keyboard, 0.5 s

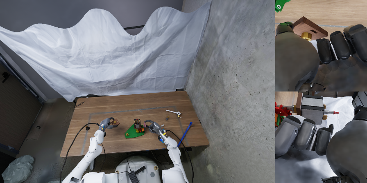R 47 1067 542, -95 -30 -11, 24 -44 -86, 56, tips -76 -133 221, -76 -201 222, -31 -144 124, -10 -148 121, 4 -149 111. L -257 1121 586, 52 82 25, -55 10 83, 63, tips -60 126 229, -59 203 230, -23 143 133, -4 147 129, 11 154 118. Camera 1311, -2 75 67, 100 3 0

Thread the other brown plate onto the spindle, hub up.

R> z2 L> d88 r58 e11 j1 x43
